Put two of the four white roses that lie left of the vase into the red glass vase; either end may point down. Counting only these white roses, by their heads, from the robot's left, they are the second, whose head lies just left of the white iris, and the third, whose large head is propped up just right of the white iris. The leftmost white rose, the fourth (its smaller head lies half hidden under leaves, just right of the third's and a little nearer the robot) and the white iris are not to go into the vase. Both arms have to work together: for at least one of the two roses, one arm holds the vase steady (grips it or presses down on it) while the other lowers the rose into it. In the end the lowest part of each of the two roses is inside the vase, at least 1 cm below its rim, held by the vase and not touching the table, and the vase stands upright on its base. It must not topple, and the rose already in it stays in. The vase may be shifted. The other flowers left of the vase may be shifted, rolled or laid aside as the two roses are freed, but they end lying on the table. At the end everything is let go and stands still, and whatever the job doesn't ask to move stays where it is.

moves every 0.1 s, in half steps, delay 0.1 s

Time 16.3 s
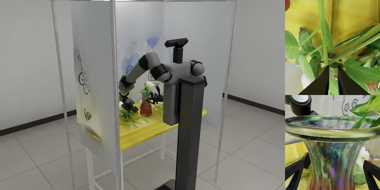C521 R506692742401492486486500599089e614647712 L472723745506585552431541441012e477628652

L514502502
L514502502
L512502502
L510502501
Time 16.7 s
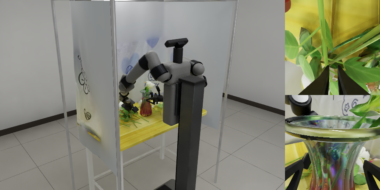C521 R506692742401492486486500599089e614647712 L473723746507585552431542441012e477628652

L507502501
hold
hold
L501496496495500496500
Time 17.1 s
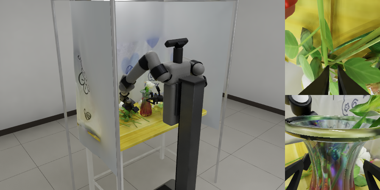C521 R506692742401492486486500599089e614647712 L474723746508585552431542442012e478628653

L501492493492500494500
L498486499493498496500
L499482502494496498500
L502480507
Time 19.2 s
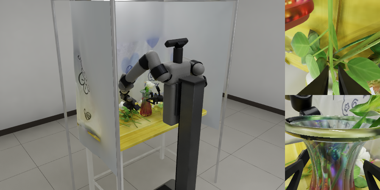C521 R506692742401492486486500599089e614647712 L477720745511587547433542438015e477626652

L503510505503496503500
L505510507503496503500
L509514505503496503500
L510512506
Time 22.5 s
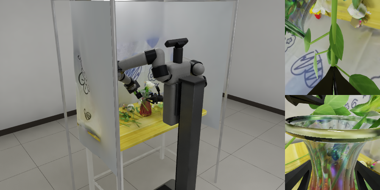C521 R505692742401492486486500599063e613647712 L484667735500553585416547471000e462596621

L524368475538514517500
L511374475538512517500e515438458
L513378485541512519500e517446470
L524376494544516522500
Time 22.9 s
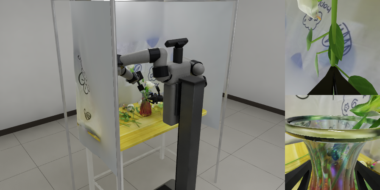C521 R505692742401492486486500599063e613647712 L491641731505527596409542493000e464586613

L527390505544516522500
L524408512543514521500
L529436530540516518500
L534456547537516518500
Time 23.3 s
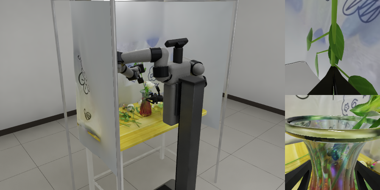C521 R505692742401492486486500599063e613647712 L496618733514494599404524515000e465584614

L534484550528514513500
L531502547520510507500
L518512531510506503500e504522548
L510510516e505508528
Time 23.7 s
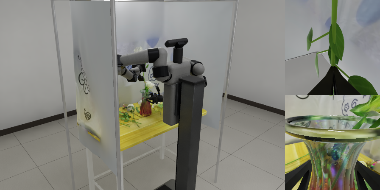C521 R505692742401492486486500599063e613647712 L500617741522481596404514525000e464589624

L505500507
L500496503
hold
L500496503
L500496503
L500496503
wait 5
L502504501
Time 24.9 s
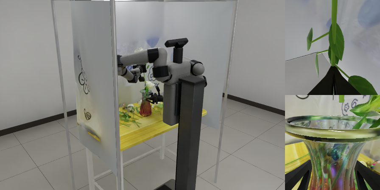C521 R505692742401492486486500599063e613647712 L501618742523480595404514526000e465590627

L502508504496500502500
L502520507489502504500
L501530508486502504500
L502546504490500502500
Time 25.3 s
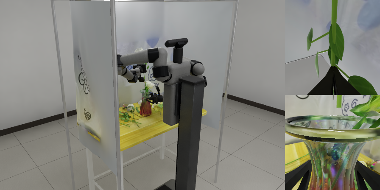C521 R505692742401492486486500599063e613647712 L501620743523484596404513526000e465590627

L503556500493500502500
L504572495
L501574496
L504574495
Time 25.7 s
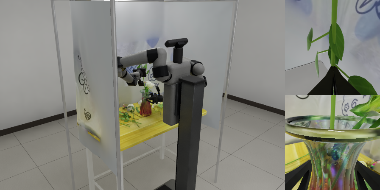C521 R505692742401492486486500599063e613647712 L501630743524488596404512526000e465594629

L508574494
L508574494
L508576494e509542526
L510572503494500500500e511532527
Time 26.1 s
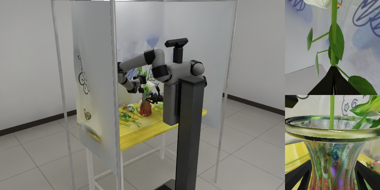C521 R505692742401492486486500599063e613647712 L502647742524488596404512525000e465604634

L515562513489502501500
L517550523486502501500
L515548526483502504500
L512538520486502504500
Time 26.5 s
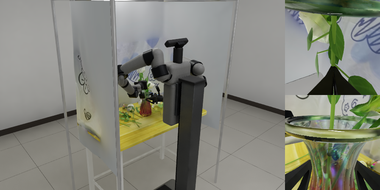C521 R505692742401492486486500599063e613647712 L504657745525496597404513525000e467608638

L509534511490502502500
L506532505494500500500
L506532502494500500500
L506524502
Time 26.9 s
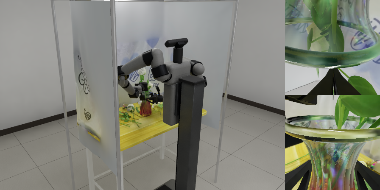C521 R505692742401492486486500599063e613647712 L505664747526502597404513525000e468610640

L504516501
L503512500
L501508498
L501508498
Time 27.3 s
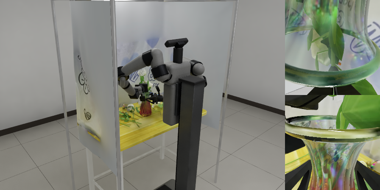C521 R505692742401492486486500599063e613647712 L506665747526502597404513525000e469612641

L503508497
L503508497
L501508498
L501506498
L501506498
L501504498
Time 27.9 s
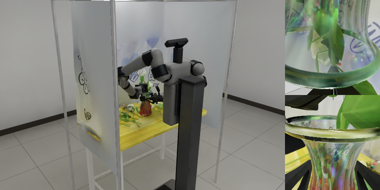C521 R505692742401492486486500599063e613647712 L506665747525502597404513525000e469612641

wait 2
L500502497497500500517
L500502497497500500517
L498498499500500500512
L500494500
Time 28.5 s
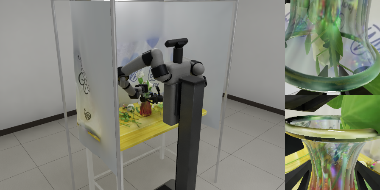C521 R505692742401492486486500599063e613647712 L506666747526504596404513525016e469612641

L497496500
L497496500
hold
L500500500496500502500
L500504500490500502500
L497510500479500506500
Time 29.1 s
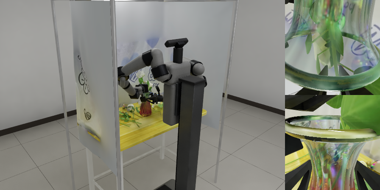C521 R505692742401492486486500599063e613647712 L507666747526505596404513526016e469611641

L493516499468498510500
L494514498464500511500
L491514498461500512500
L487510484461498512500
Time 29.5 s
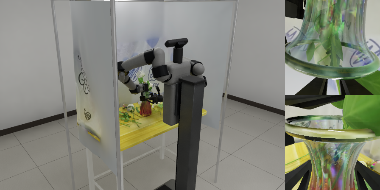C521 R505692742401492486486500599063e613647712 L507670747526528592404514523016e469602641

L488500474464500511500
L482486453470500511500
L472478437474498509500
L462478431476488503500
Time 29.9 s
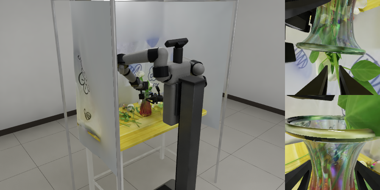C521 R505692742401492486486500599063e613647712 L505669738523554581403512520016e469587637

L455476436479482500500
L449488443474470496500e511444457
L441498452474460494500e511456465
L437508463475458492500
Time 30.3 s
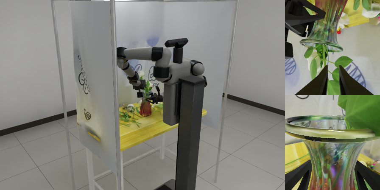C521 R505692742401492486486500599063e613647712 L496667726510566574402518497016e470578628

L436518464472456490500
L428528470472454490500
L427532478473456488500
L422546481473454488500
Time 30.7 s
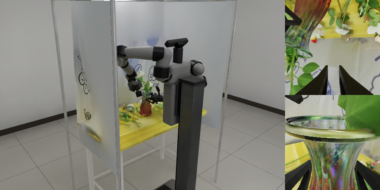C521 R505692742401492486486500599063e613647712 L483672720495579561410522463016e470576625

L422554481473454488500
L431562486472456487500
L434566491472456487500
L444574497473458485500
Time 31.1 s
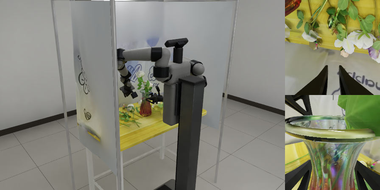C521 R505692742401492486486500599063e613647712 L466681717484589543427520434016e468582627

L449580499473458485500
L455588501472458484500e503564558
L464590506472458484500e511570564
L475582511475462486500
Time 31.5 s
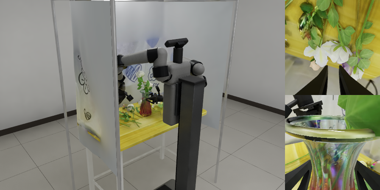C521 R505692742401492486486500599063e613647712 L451699717483597517459509409016e468595638

L488576511478468486500
L499558507485478490500
L506540505491486492500
L509518505495494493500
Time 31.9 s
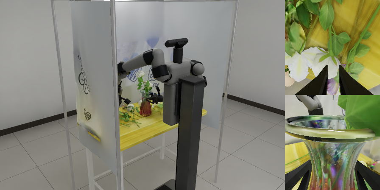C521 R505692742401492486486500599063e613647712 L447711718486599504477500403016e470606646

L509504505
L506500502
L505498504
L505496504
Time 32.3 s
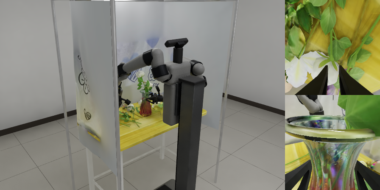C521 R505692742401492486486500599063e613647712 L447712718488599503478500403016e471608648

L506498502
L506498502
L503498503
hold
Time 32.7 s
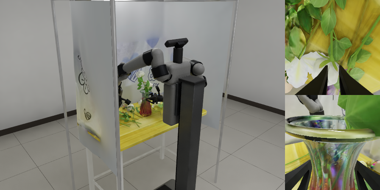C521 R505692742401492486486500599063e613647712 L448712718488599502478500403016e471608648

hold
hold
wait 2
L500510500500500500507
L503520500500500500507
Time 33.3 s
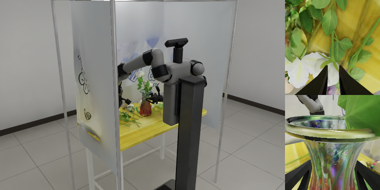C521 R505692742401492486486500599063e613647712 L448712719488599503478500403019e471609648

L506532502
L507542504
L503542505500502497500
L500540506
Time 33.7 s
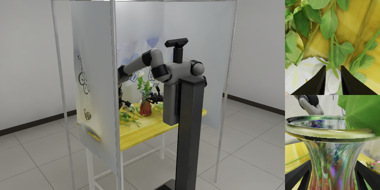C521 R505692742401492486486500599063e613647712 L448717719489599502478499402022e473612650

L500534506
L505530504503502503500
L503522505503502505500
L499518504504502508500
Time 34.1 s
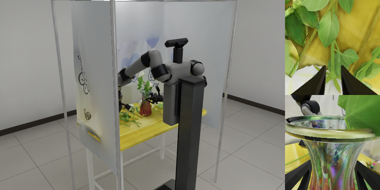C521 R505692742401492486486500599063e613647712 L448724719489599502477499403022e476617653

L496518505504500508500
L496520502502500507500
L499516504503502505500
L499512504503502505500
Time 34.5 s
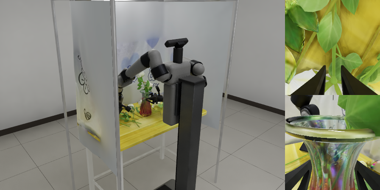C521 R505692742401492486486500599063e613647712 L447727720484599503477499403022e477619654

L497506503
L499504502
hold
hold
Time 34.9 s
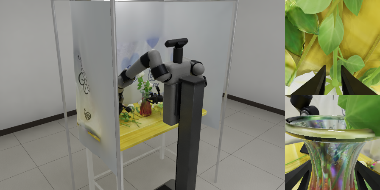C521 R505692742401492486486500599063e613647712 L447728720483598504477500403022e477619654

hold
hold
hold
hold
L500502497500500500479
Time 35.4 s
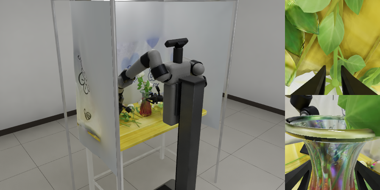C521 R505692742401492486486500599063e613647712 L447728720482598504477500403022e477620654

L500504497500500500479
L501506496500498500492
L501506496
L498496496500500503500
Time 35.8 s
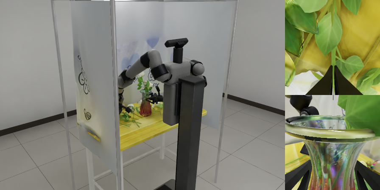C521 R505692742401492486486500599063e613647712 L447728720482598504477500403002e477619654

L495486496502500507500
L489462504508500515499
L475442502512498523499
L459424508519500527499
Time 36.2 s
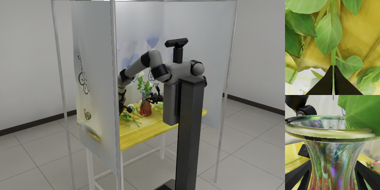C521 R505692742401492486486500599063e613647712 L448725721474596508475502403002e475617651

L458422509524504528499
L459430505529506525499
L462434507533508520499
L462438505533510520499
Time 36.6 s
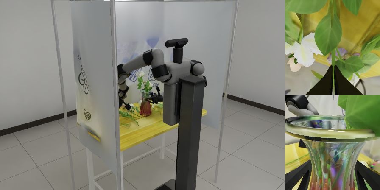C521 R505692742401492486486500599063e613647712 L442711724459587527470516406002e470608645

L464440506533512520499
L471444504533514517499
L472446502531514519499
L473448501529516519499
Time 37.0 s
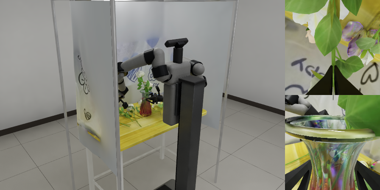C521 R505692742401492486486500599063e613647712 L437700726452571552457533416002e467604638

L477450502530518517499
L485444503529520519499
L493444499526520519499e498484487
L520434496523524519499e500468487
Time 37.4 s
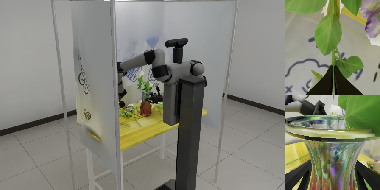C521 R505692742401492486486500599063e613647712 L434689728453551572440542432002e466602634

L537412503522526521499
L559396505519532524499
L567392499518532526499
L573396494518532526499
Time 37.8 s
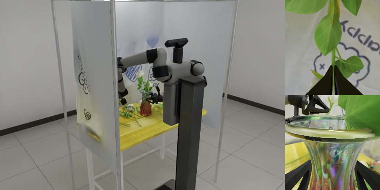C521 R505692742401492486486500599063e613647712 L447671727466531589419539456002e467592631

L578398495516532527499
L583404492515532526499
L586406492516532524499e512450473
L588412489518532526499e510458472
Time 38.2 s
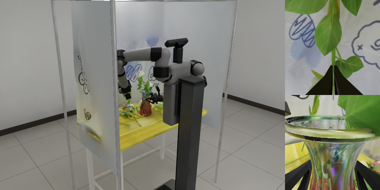C521 R505692742401492486486500599063e613647712 L465654726484518597406527479002e469582628

L584422482518530526499
L588428480515532526499
L596426482516534527499
L606426490518534526499e520462486
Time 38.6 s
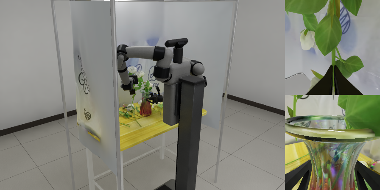C521 R505692742401492486486500599063e613647712 L486638721510504599401508510002e473573625

L606430493515530523499e517466480
L591430507511520518499
L581430519508512515499
L580436545505506510499
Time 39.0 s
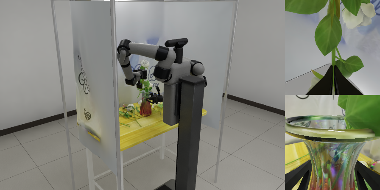C521 R505692742401492486486500599063e613647712 L506624722527498596404493526002e477566625

L588442564502506504499e513486519
L568466581e500510537
L547488584
L524520573496496499499
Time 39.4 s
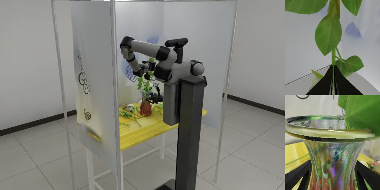C521 R505692742401492486486500599063e613647712 L522615737531497595405490530002e480564631

L519524561
L507522535
L501518517
L498508506
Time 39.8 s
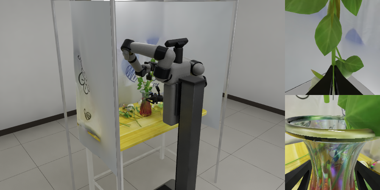C521 R505692742401492486486500599063e613647712 L524619744531497595405491530002e480568639

L496502505
L496498505
L496498505
L495500503
L499500502
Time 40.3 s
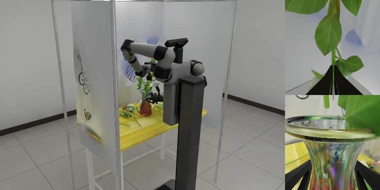C521 R505692742401492486486500599063e613647712 L524620745530498595405491530002e480569640

hold
hold
hold
L498512499
L497526497
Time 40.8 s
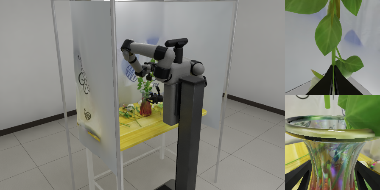C521 R505692742401492486486500599063e613647712 L524620745529498596405491529002e480570641

L495550493
L493568489503500500499
L492574491
L492572491
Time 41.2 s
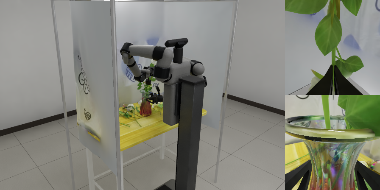C521 R505692742401492486486500599063e613647712 L522630744529497596405490529002e478576643

L484570491e475566508
L474572491e473570501
L465570494
L460568495
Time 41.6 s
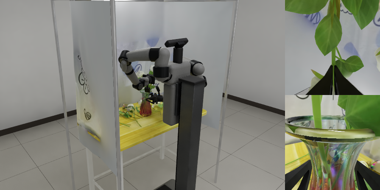C521 R505692742401492486486500599063e613647712 L519645743530497595405490529002e475588646

L474564496498500499499
L484566500494500500499
L494556500494502500499
L496546499
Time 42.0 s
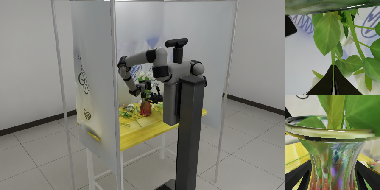C521 R505692742401492486486500599063e613647712 L512657744527499596404490527002e473598647

L497536497497502500499
L501532496
L504522495
L504518495
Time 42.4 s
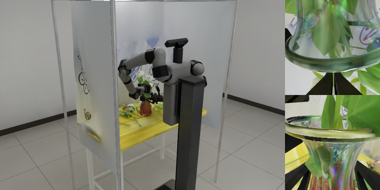C521 R505692742401492486486500599063e613647712 L510665744526501596404490526002e473603648

L504510495e494510492
L504502495e494506492
hold
L497504495
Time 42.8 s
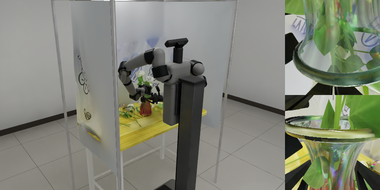C521 R505692742401492486486500599063e613647712 L512666744528500596404491528002e473605648

L498502496
L498500496
L498500496
hold
